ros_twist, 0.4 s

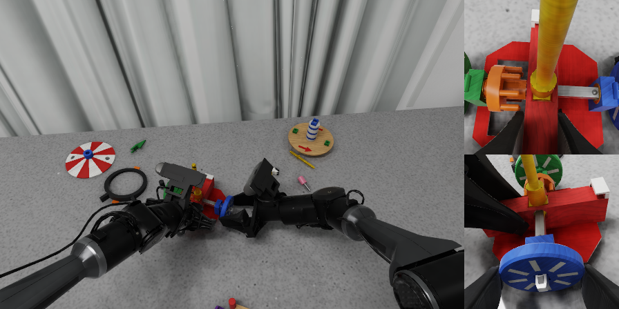R 385 -68 35, 31 81 -50, 87 -45 -20, 59. L 394 15 39, 57 -30 -76, -45 -89 1, 22. Camera 2 -30 654, 66 -7 -75, -10 -99 0

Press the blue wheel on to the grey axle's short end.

right_twist: {linear: {x: -0.001, y: 0.003, z: 0.000}, angular: {x: -0.01, y: 0.01, z: -0.01}}
right_gripper: {position: 0.085}
left_twist: {linear: {x: 0.000, y: -0.003, z: -0.002}, angular: {x: 0.00, y: 0.00, z: 0.00}}
left_gripper: {position: 0.000}
